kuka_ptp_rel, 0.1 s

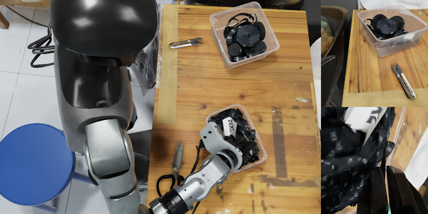R joints -17 -45 12 -18 -46 -4 47, 307 -145 70, 65 36 -67, 60 32 74, 3. L joints 11 17 78 -42 -23 49 -82, 158 281 181, 91 -33 -24, -34 -94 1, 82. Camera 71 -239 853, 6 28 -96, 98 -20 0

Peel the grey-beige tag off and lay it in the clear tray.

R: PTP_REL {A1 -0.19, A2 0.04, A3 -0.14, A4 -0.23, A5 0.07, A6 0.05, A7 0.42}
R: GRIP(21.3)
